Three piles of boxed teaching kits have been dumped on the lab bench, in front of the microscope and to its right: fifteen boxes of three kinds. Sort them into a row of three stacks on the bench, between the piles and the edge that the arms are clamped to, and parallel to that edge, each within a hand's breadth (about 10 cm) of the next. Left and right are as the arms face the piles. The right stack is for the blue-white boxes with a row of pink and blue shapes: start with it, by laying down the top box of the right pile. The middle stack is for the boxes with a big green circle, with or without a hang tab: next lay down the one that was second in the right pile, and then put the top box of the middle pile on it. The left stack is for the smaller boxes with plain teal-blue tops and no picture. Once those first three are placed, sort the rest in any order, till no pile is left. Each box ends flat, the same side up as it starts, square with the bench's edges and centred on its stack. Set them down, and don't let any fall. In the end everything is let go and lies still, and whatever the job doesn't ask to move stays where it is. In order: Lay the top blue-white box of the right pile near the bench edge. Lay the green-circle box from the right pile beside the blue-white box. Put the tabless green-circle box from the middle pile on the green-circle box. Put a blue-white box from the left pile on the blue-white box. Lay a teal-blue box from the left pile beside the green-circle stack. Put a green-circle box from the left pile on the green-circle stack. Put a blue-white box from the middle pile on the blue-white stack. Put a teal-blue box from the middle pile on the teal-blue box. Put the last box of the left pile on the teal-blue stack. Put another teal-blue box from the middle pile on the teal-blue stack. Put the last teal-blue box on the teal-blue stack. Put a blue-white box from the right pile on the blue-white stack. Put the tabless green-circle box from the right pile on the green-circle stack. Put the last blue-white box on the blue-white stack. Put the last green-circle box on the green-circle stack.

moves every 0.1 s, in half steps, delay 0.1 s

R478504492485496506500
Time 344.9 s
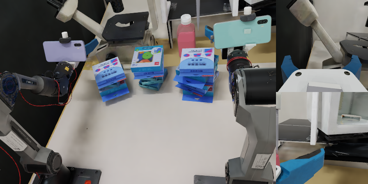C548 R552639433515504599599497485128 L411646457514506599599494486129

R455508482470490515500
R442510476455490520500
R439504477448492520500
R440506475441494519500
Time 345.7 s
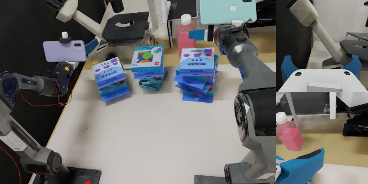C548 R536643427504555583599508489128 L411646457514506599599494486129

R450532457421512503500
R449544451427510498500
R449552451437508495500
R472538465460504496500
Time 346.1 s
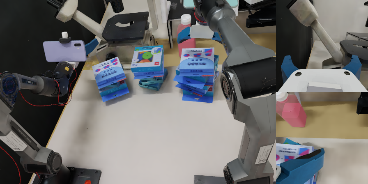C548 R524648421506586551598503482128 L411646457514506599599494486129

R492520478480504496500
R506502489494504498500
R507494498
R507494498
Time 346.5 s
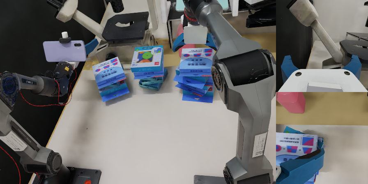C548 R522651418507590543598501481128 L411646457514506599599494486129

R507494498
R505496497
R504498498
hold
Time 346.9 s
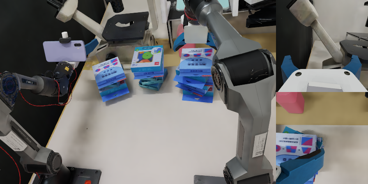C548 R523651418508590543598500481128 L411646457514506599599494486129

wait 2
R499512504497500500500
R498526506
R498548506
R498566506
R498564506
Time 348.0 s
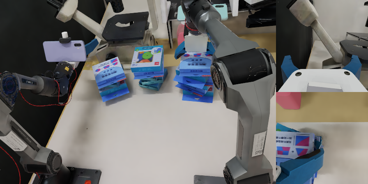C548 R523661418509590542598500480125 L411646457514506599599494486129

R499510502
R499510502
R499510502
R499508502500500500460
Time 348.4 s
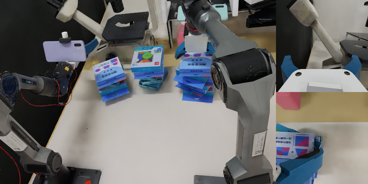C548 R523661419509590542598500480124 L411646457514507599599494486129

R500506500500500500460
R500506500500500500468
R500504500498500499468
R500504500498500499468
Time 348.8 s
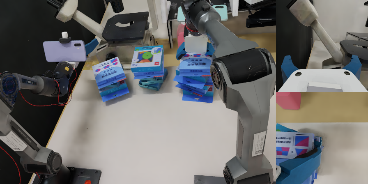C548 R523662419509590542598500480114 L411646457514507599599494486129

R495476493
R492450488500498500490
R459438452498476499490
R429432419500456500490
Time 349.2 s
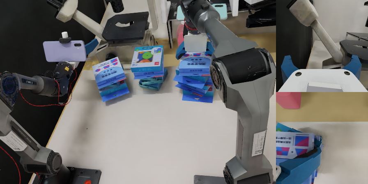C548 R522659417509591541598499482114 L411646457514507599599494486129

R401438394502432501490
R389454382502422501490
R391478384500416500490
R396494387500414500490
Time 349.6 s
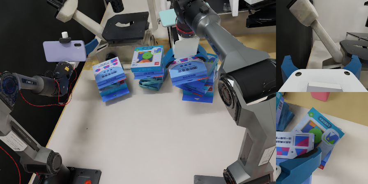C548 R506652400492591541598499522114 L411646457514507599599494486129

R400508391502414501490
R401514397503414503490
R405526405505414504490
R404534409505414504490
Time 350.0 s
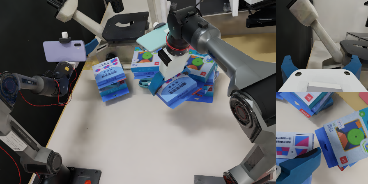C548 R493656384477592532580499560114 L411646457514507599599494486129

R429564435505416504490
R452590461505420504490
R473614486505426504490
R486630499503430503490
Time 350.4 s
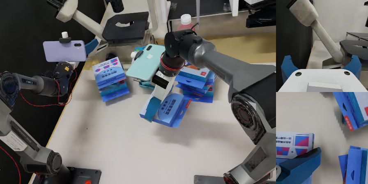C548 R483669373464592517544500590114 L411646457514507599599494486129

R491614505503450503490
R492594507505470504490
R491550508503488505490
R490516510503496505490
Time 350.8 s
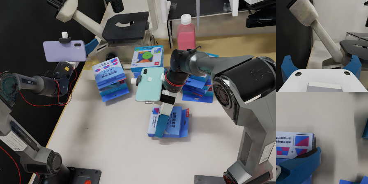C548 R483689372461592506518501598114 L411646457514507599599494486129

R491496508
R492490507
R493492505
R495492503
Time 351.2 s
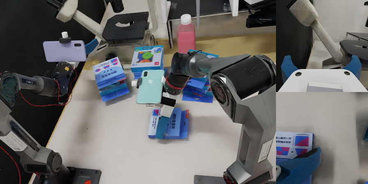C548 R482691372460591507517500599114 L411646457514507599599494486129

R495492503
R497494503
R497494503
R499496502
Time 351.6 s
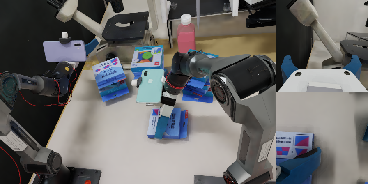C548 R482690373459591507517500599114 L411646457514507599599494486129

R499496502
R497496503
R499496502
R499496502
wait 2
R500506500499500502490 L493476492
R500516500497500503490 L487450484497498500500
R501516498497500503516 L460424457492492501500
R502518494496500502516 L438406434486488501500
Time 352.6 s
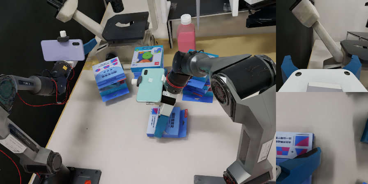C548 R481690373457590507517500599114 L409643455513509599599494487129

R503486493499502502513 L425408421479484504500
R506456489502506504500 L423418417472482503500
R506424492518524519500 L426430417466482504500
R508404493532540534500 L427434415462482500500
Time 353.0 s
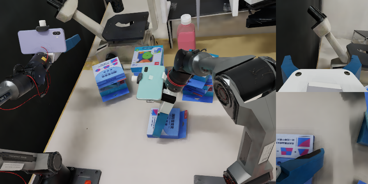C548 R481683374453587513521496598128 L395628442503524597600495498129

R508402496542550544500 L425434411460480499500
R508402506549554547500 L419434406460478499500
R524410527548560546500 L425440411467478499500
R540418543543564542500 L440450421476480498500
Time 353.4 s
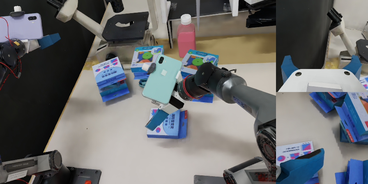C548 R482665374442565549551482584128 L382618429492544589599496512129

R564436567529574537500 L469468449488488498500
R581452584518580532500 L484480472496494499500
R595464595507588529500 L494486488
R601470597500590528500 L498484496
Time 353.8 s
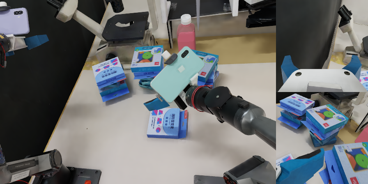C548 R489655385455546576580483558128 L378616423488550586599496516129

R602486593488592518500 L500482497
R599496590480590512500 L503482497
R591508581471588507500 L503486497
R586520572465584505500 L501490498
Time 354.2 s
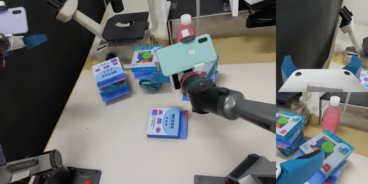C548 R506650403497548588600497505128 L377614422487550586598496517129

R582526567462582508500 L503494500
R582530564462582513500
R579540559466570514500
R571550552472558513500
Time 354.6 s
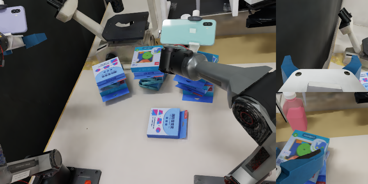C548 R517652414527562573593501464128 L378614422487549586598496517129

R546542529482534506500
R524528512489516501500
R510514500494504498500
R506508499
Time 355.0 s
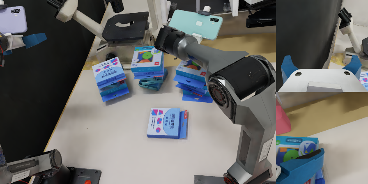C548 R523657420537571560584502446128 L378613422487549586598496517129

R506508499
R506508499
R504508501
R504504501
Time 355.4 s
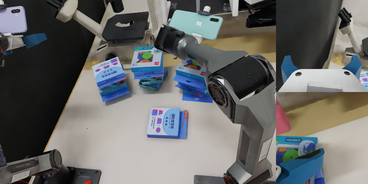C548 R524658419538571560584501446128 L378613422487549586598496517129

hold
hold
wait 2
R503526500499500502500
R503554500495498503500
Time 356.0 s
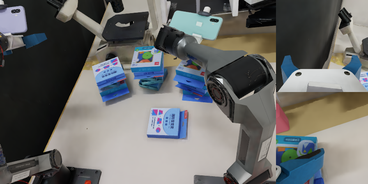C548 R524658419538571559584500446128 L378613422487549586598496517129

R501560498495498503500
R496552499495498503500
R493530499
R494514501
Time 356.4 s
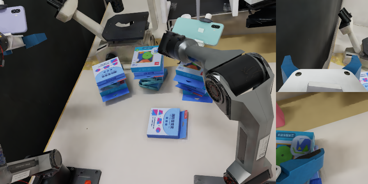C548 R525666419537573557585499447128 L378613422487549586598496517129

R497510500500500503495
R498510499500500503495
R497510497
R497510497
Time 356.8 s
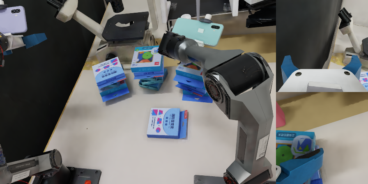C548 R525666419537573557585499447124 L378613422487549586598496517129

R497508497
R497506497
R497506497500500500460
R498504496500500500460
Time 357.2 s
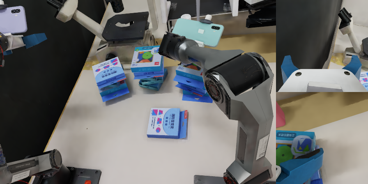C548 R525666420537573558585500447117 L378613422487549586598496517129

R498506496498500499464
R497506497497500500464
R497506497497498500464
R498474499503500500490
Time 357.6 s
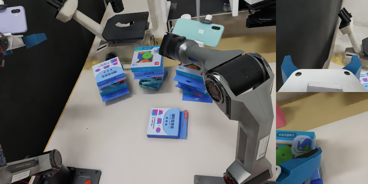C548 R525666420537573558585500447116 L378613422487549586598496517129

R500442497507502498490
R500388497522504508490
R500336500537508517490
R469336480538500523490
R437364460534492522490
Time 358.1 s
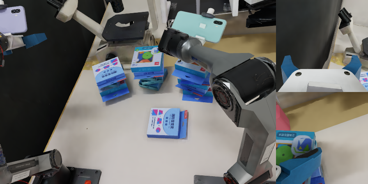C548 R524654418535569563584507446116 L378613422487549586598496517129

R402438431514480514490
R384496411502472507490
R380530403493468499490
R380538400491468498490
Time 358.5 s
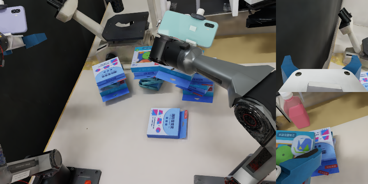C548 R507648406522568570589516457116 L378613422487549586598496517129

R377534403494468495490
R376534405494468495490
R369542430496474492490
R363554453494480488490
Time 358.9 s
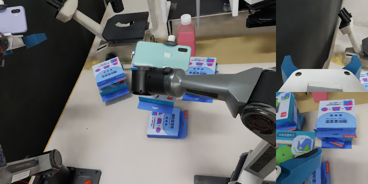C548 R483660386509573568597509477116 L378613422487549586598496517129

R356558481499490489490
R346554499501494493490
R349556509504498495490
R355558511505500497490
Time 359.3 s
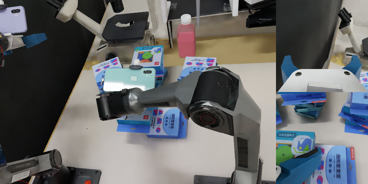C548 R459675383510575565599500484116 L378613422487549586598496517129

R394560510506502499490
R432558512507502501490
R469526513506502502490
R479496516506502505490
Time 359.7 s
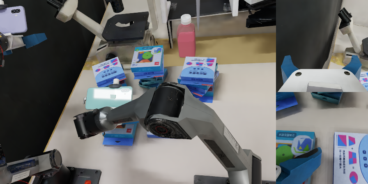C548 R446688382513575565599497483116 L378613422487549586598496517129

R483478515506500505490
R487478513505500504490
R487478513505500504490
R487478513505500504490
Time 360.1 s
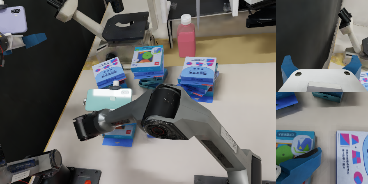C548 R445689382513575565598498483115 L378613422487549586598496517129

R491480511
R495482509
R501488506
R502490504
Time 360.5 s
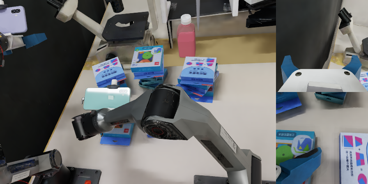C548 R444688383511574566599500483115 L378613422487549586598496517129

R503492503
R503494503
R502496501
R502496501
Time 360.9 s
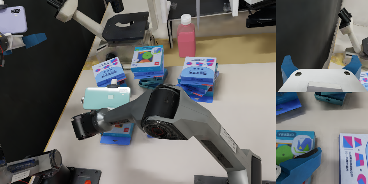C548 R444687384512574567598500483115 L378613422487549586598496517129

hold
hold
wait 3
R503512500 L530512504497502500500
R503520500500498500490 L561522508494504501500
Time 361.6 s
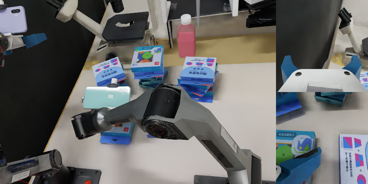C548 R444687384512574567598500483115 L378613422488549586599496516129

R503522500500498500514 L606542511488508498500
R501520498500498500514 L635562514483508499500
R501486498499498502512 L653578518474510500500
R505458497502498501500 L655582518472510500500
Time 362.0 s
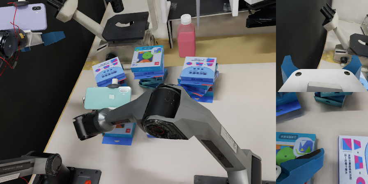C548 R445687384511573568599500484127 L397617424494552585599496509129

R550436499513490497500 L658578517470514502500
R594430501525482495500 L664578517469516503500
R633442507534474489500 L664570517472516503500
R642456509539468490500 L665572515472516503500
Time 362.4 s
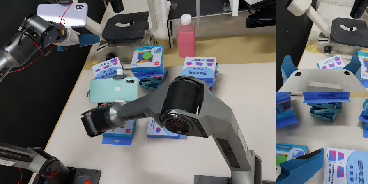C548 R455675386509566575599499490128 L425629428501565576600498500129

R642462509537464499500 L666576514470516502500
R642464509536464506500 L669578511470516502500
R643462510534472515500 L667580509472514503500
R646462510532480521500 L664580507473514504500
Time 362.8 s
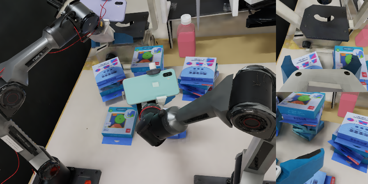C548 R481666389494547588600498508128 L453639432508575566600498491129

R647462509530494524500 L632580502479512504500
R649466507526504521500 L601578499485508503500
R650476505521516515500 L553556494489504504500
R653486505517524508500 L522534495493500502500
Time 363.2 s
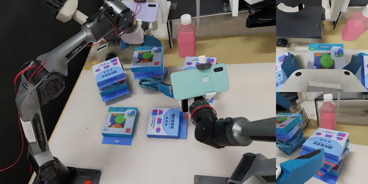C548 R512656392490526596599510508128 L476651434511581558599498484129

R654494506508532499500 L503518493
R654498506501536496500 L501512493
R656500508493538492500 L501512493
R660500509491540492500 L499512494
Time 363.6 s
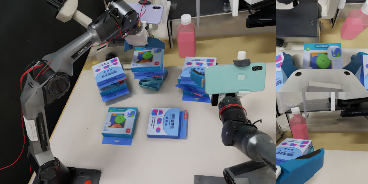C548 R536653394508521597599508490128 L477652434511581557599498484129

R658494512488538493500 L499510494
R658494515485536493500 L501508496
R634504513483528496500 L500506497
R609510511484522500500 L501504498
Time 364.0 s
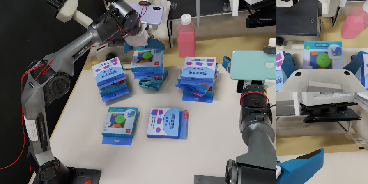C548 R564649396531523592595500468128 L476653433510582556599498485129

R562518506487514503500
R529516503493508505500
R510518500496504505500
R504518501498502506500
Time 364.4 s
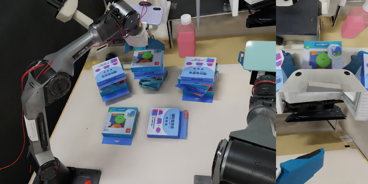C548 R574649397538527589592497461128 L477653433510582556599498485129

R504516501498502506500
R504514501498502506500
R502510501
R499506502
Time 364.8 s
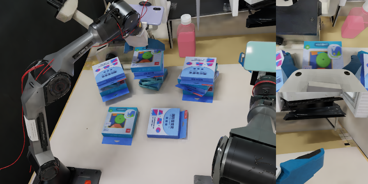C548 R574651397538529588592498461128 L477653433510582556599498485129

hold
hold
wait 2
L500516500497500503500
L500532500496500505500
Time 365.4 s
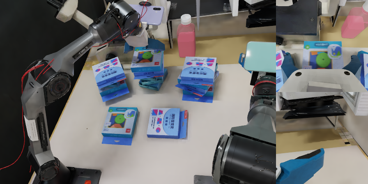C548 R574652397538529588592498460128 L477653433510582556599498485129

L502550501495498506500
L502564501496498505500
L502556501
L502542504
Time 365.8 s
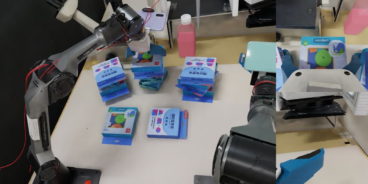C548 R574652397538529588592499460128 L477661432507584553599500486129

L502518507
L499506507
L497502507502502501494
L495502506502502501493
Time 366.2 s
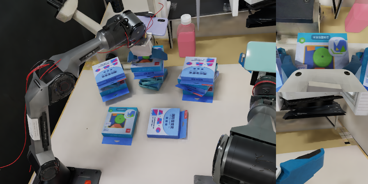C548 R574652397538529588592499460128 L477665432508584553599500486126

L495502506
L495502506
L496500505
L496500505
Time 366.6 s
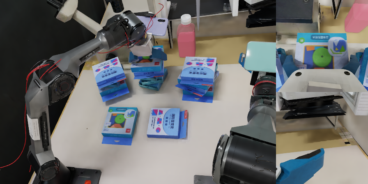C548 R574652397538529588592499460128 L478665432508584553599500486122

L497500503502500501460
L497500503502500501460
L497500500499500502462
L497500500499500502462
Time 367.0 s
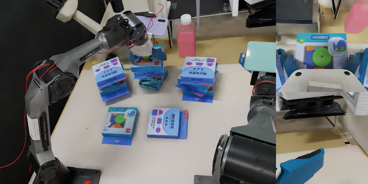C548 R574652397538529588592499460128 L478665433508584554599500485119

L497500500499500502462
L493472489
L489444481
L469444431
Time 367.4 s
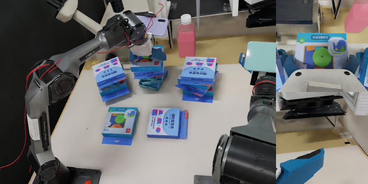C548 R574652397538529588592499460128 L477664432507584553599501485119

L452448384
L444464349502502494490
L446476341503502493490
L442486345505502491490
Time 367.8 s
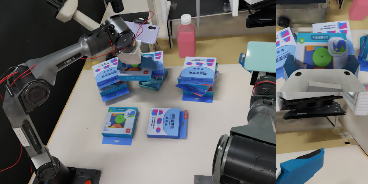C548 R574652397538529588592499460128 L466659413504586551599504484119

L438488347505502491490
L418498367503500493490
L395510385503500493490
L415566426
